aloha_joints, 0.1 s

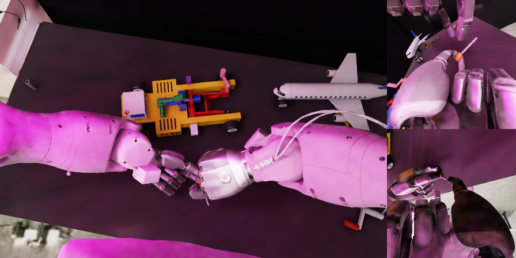R joints 116 -22 -60 102 -128 -43 16, 306 -19 122, 9 25 -96, 26 -94 -22, 39, tips -50 -72 200, -47 -120 199, -26 -78 97, -6 -81 91, 13 -87 80. L joints 95 -25 -55 89 48 10 -21, 321 -5 74, -26 -97 -2, -31 10 -95, 12, tips -46 88 189, -47 109 191, -28 80 95, -8 83 91, 11 89 80. Camera 220 2 802, 30 5 -95, 16 -99 0
[1.656, -0.442, -0.956, 1.545, 0.834, 0.174, -0.371, 0.13, -0.046, 0.088, 0.189, -0.047, 0.109, 0.191, -0.028, 0.080, 0.095, -0.008, 0.083, 0.091, 0.011, 0.089, 0.080, 2.024, -0.376, -1.047, 1.781, -2.231, -0.751, 0.288, 0.41, -0.050, -0.072, 0.200, -0.047, -0.120, 0.199, -0.026, -0.078, 0.097, -0.006, -0.081, 0.091, 0.013, -0.087, 0.080]

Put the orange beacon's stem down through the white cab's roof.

[1.656, -0.442, -0.956, 1.545, 0.834, 0.174, -0.371, 0.00, -0.046, 0.088, 0.189, -0.047, 0.109, 0.191, -0.028, 0.080, 0.095, -0.009, 0.083, 0.091, 0.011, 0.089, 0.080, 2.041, -0.417, -1.068, 1.815, -2.231, -0.733, 0.259, 0.44, -0.050, -0.072, 0.200, -0.047, -0.120, 0.199, -0.026, -0.078, 0.097, -0.006, -0.081, 0.091, 0.013, -0.087, 0.080]
